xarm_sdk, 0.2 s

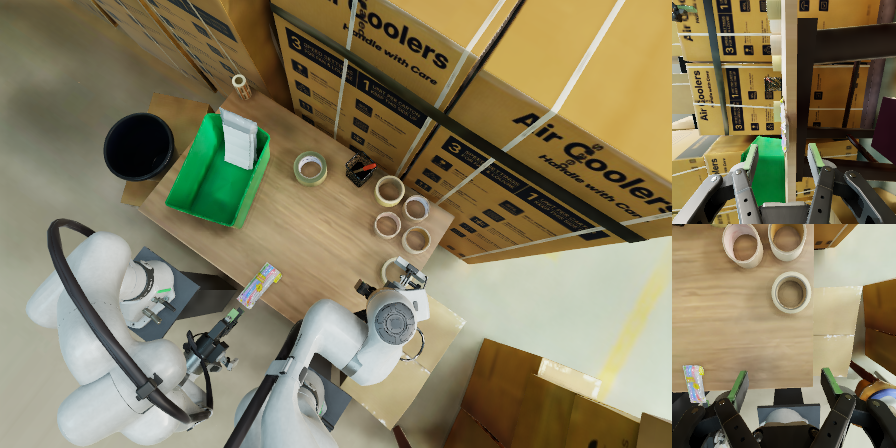R 373 -325 247, 11 1 -99, -1 -100 -1, 85. L 84 11 7, 99 -11 -1, -1 0 -100, 60. Camera 329 -215 1201, 15 10 -98, 57 -82 0
right.set_servo_cartesian([373.3, -324.8, 246.7, -179.3, -6.2, -0.7])
right.set_gripper_position(846)
left.set_servo_cartesian([84.3, 11.1, 7.3, -90.5, 0.2, -96.1])
left.set_gripper_position(601)

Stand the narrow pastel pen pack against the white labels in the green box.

right.set_servo_cartesian([378.7, -331.1, 247.1, -179.9, -5.8, -0.1])
right.set_gripper_position(849)
left.set_servo_cartesian([84.1, 11.1, 7.4, -90.4, 0.2, -96.1])
left.set_gripper_position(596)
